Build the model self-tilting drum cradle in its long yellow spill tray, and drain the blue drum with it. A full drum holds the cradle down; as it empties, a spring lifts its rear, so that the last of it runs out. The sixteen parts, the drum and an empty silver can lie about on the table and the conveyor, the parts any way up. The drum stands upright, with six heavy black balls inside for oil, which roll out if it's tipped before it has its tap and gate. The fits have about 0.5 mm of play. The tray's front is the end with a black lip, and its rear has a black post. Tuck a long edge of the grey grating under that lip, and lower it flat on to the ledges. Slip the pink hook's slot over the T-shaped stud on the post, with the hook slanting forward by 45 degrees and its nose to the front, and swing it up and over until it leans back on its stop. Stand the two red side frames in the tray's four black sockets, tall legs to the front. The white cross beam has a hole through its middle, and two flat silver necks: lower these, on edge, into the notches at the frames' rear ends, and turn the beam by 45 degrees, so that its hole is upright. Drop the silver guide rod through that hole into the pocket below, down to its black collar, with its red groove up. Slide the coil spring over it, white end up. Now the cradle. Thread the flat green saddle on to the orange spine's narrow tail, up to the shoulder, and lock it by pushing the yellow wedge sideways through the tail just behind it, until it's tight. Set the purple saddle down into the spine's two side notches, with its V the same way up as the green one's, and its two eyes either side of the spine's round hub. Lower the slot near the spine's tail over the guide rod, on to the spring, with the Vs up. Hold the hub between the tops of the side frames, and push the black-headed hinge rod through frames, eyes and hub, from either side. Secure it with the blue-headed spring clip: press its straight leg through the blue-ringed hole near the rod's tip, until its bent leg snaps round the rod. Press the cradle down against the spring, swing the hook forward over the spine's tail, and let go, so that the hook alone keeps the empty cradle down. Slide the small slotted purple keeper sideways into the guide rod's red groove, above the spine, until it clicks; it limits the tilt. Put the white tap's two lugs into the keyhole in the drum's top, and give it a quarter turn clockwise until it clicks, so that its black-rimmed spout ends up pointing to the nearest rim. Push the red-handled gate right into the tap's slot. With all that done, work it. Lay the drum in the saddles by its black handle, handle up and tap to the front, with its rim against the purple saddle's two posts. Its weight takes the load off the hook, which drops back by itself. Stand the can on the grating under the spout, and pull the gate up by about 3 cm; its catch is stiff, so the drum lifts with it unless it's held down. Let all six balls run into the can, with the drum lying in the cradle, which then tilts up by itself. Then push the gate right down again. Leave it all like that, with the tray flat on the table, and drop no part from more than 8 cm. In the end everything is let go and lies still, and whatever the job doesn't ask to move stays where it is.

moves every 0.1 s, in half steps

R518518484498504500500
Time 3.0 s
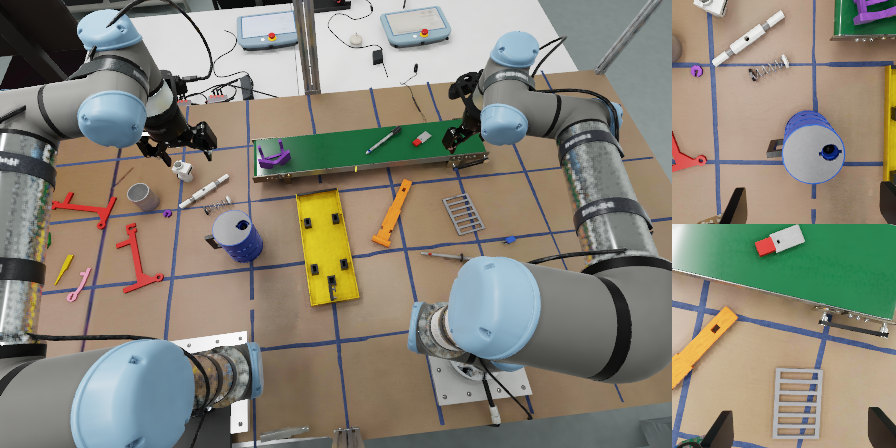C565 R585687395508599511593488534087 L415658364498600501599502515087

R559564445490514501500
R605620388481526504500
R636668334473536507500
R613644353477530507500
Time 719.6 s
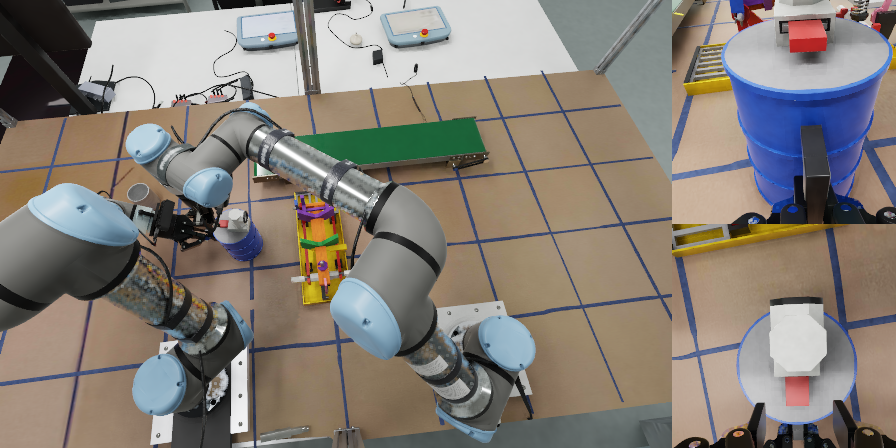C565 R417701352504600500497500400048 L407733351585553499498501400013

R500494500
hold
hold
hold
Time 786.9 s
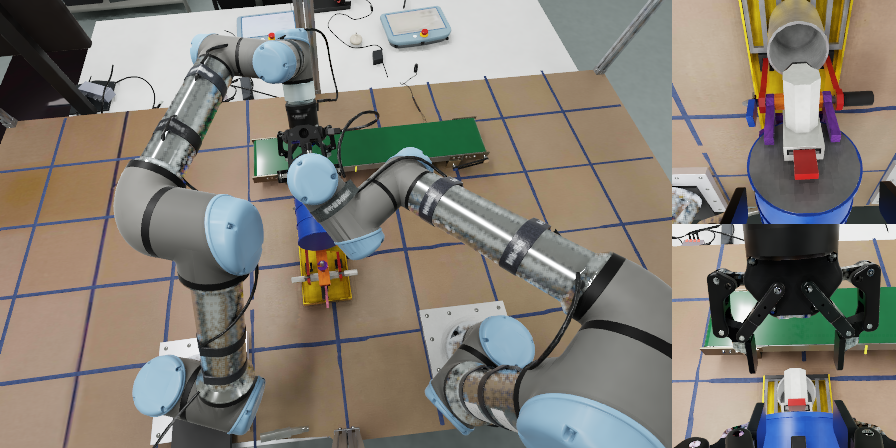C565 R481673368492582557599501511048 L480691379508582444599499512087

hold
hold
hold
hold
hold
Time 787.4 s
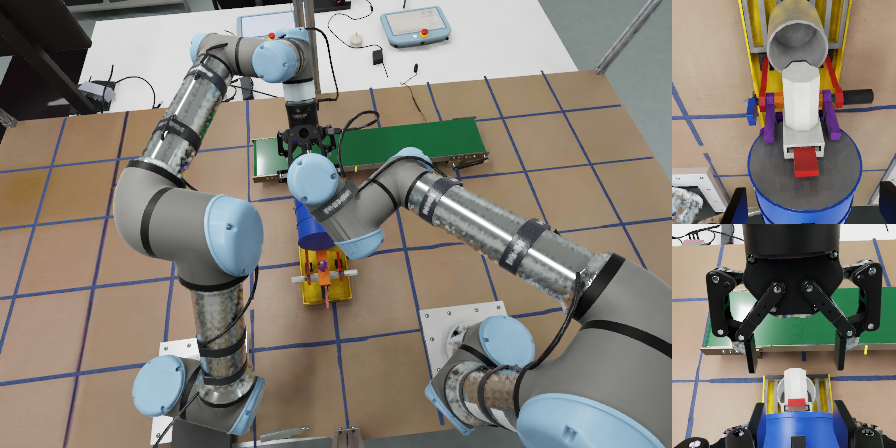C565 R481673368492582557599501511048 L480690379507582444599499512087

R500512500500500500486 L500508496500498500460
R500524500500500500486 L501516492500498500460
R500536500500500498486 L501522488500498500460
R500542498 L502524486
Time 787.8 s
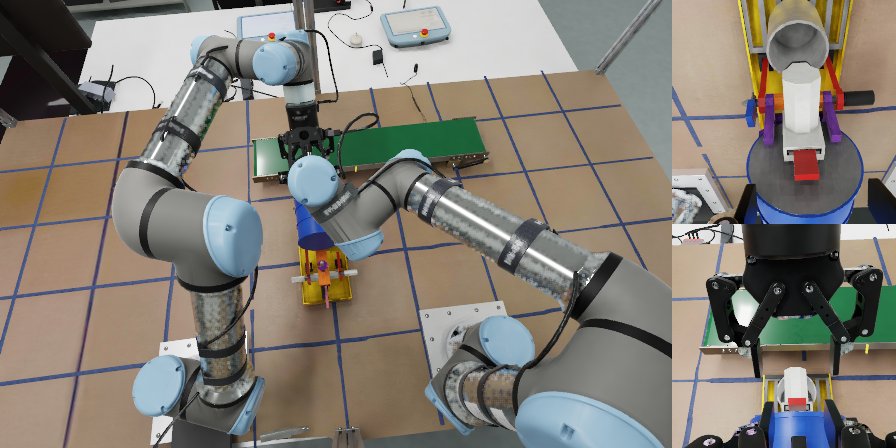C565 R481674368492582557599501511036 L480691379508583444599499512075

R500542498 L502524484500500500471
R498540498 L502522484500500500487
R499538496 L502520484
R498536498 L502520486
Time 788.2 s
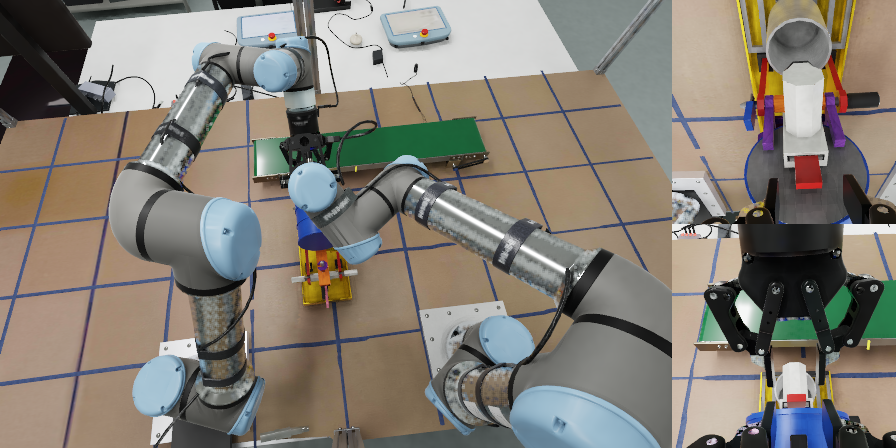C565 R481679368493582557599501511034 L480694377508583444599499512046

R500532498 L501518488
R500530498 L501516488
R500524498 L501514490
R500522498 L503512492
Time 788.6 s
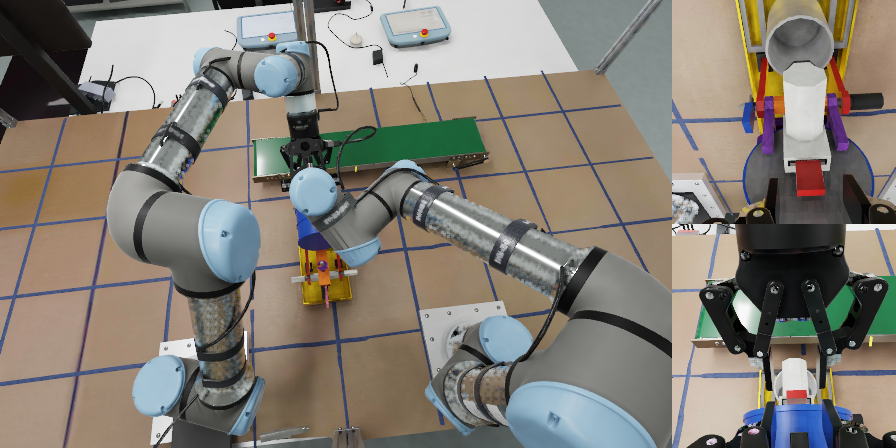C565 R481683368493582557599501511034 L481696376508583444599499512046

R500520498 L503510492
R500520498 L503508494
R500518498 L503508494
R500518498 L501506494
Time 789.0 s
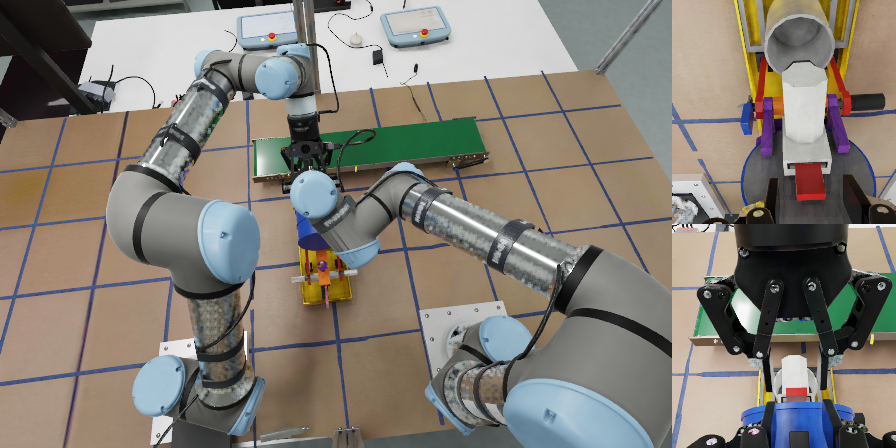C565 R481685368493582557599501511034 L481697375508583444599499512046

R500516498 L501506494
R500514498 L501506494
R500514498 L501506494
R500512498 L500506496
